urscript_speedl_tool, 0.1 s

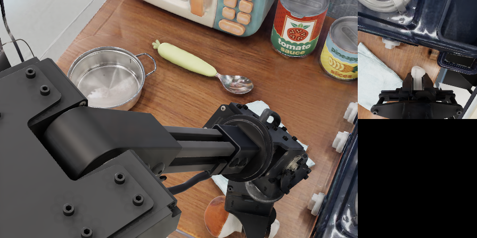R 84 565 228, 0 100 0, -19 0 -98, 18. Camera 597, 0 84 54, 100 0 0

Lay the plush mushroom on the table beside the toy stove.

speedl(in_tool([-0.002, 0.002, 0.021, 0.00, 0.00, 0.00]), a=5)
rq_move(188)
